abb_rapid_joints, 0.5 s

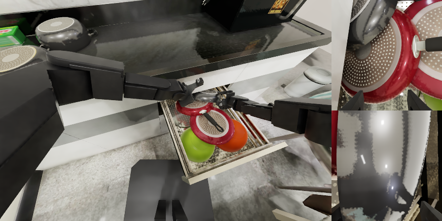R joints -48 39 100 -44 -5 -11 -17, 662 -340 -263, 72 38 -58, 61 4 79, 72. L joints 67 -13 -106 86 67 13 -30, 555 -104 -130, 30 -56 -77, -93 -37 -10, 43. Torso joints 100. Base. Camera 219 23 323, 50 0 -87, 0 -100 0
T_ROB_R: MoveAbsJ [-48.4,39.3,100.0,-44.3,-4.6,-10.7,-17.2], vmax, fine, tool0;
T_ROB_R: g_MoveTo 71.5;
T_ROB_L: MoveAbsJ [67.4,-12.8,-105.6,85.7,67.0,12.9,-30.1], vmax, fine, tool0;
T_ROB_L: g_MoveTo 42.9;
Set_torso [100.0];
Set_base [0.0,0.0,0.0];

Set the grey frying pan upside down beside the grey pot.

T_ROB_R: MoveAbsJ [-48.2,36.1,99.7,-38.9,-5.1,-10.3,-19.1], vmax, fine, tool0;
T_ROB_R: g_MoveTo 72.7;
T_ROB_L: g_MoveTo 44.0;
